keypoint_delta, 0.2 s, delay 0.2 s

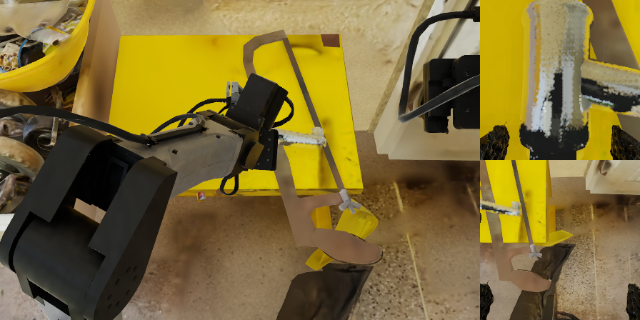R 241 394 286, 1 88 48, 100 -1 -1, 94. L -4 683 404, 2 86 51, 100 2 -7, 71. Camera 709, -1 87 49, 100 1 0

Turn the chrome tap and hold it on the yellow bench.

L497500505503496503512501503
